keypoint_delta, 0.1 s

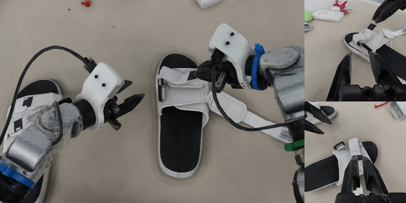R 91 559 341, -70 62 35, 46 1 89, 8. L -33 566 306, 69 41 59, 65 -1 -76, 29. Camera 661, 0 89 45, 100 0 0

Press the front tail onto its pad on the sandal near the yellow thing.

R504501503500499498495499491 L510500491502503496496503502
